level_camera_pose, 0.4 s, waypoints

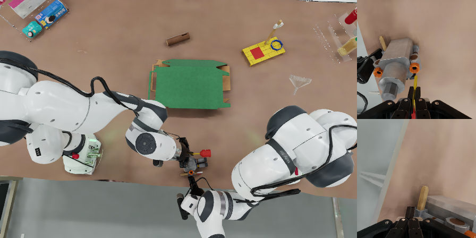R 72 1095 -11, -18 80 58, -26 -61 75, 0. L 61 956 97, 45 89 0, -2 0 100, 6. Camera 1114, 1 96 26, 100 -1 0
R518774247482580558474439575000 L515739274545589500498500600006

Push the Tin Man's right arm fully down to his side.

R517773249480579558475439575000 L515739274545589501498500600000
